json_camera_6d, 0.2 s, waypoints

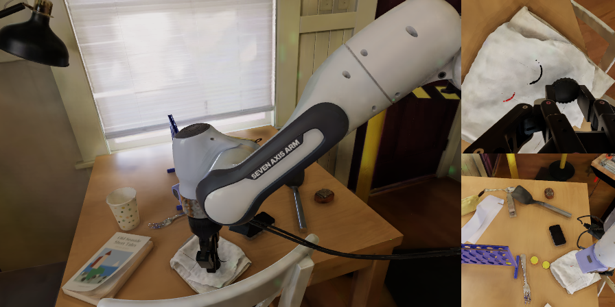R -43 261 672, 9 88 46, -12 47 -88, 30. Camera 595, -7 -88 -47
{"arm": {"position": [-0.043, 0.261, 0.672], "rotation": [0.989, -0.022, -0.145, -0.118, 0.466, -0.877], "gripper": 0.030}}

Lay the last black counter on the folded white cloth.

{"arm": {"position": [-0.052, 0.261, 0.677], "rotation": [0.992, -0.013, -0.129, -0.107, 0.477, -0.872], "gripper": 0.045}}
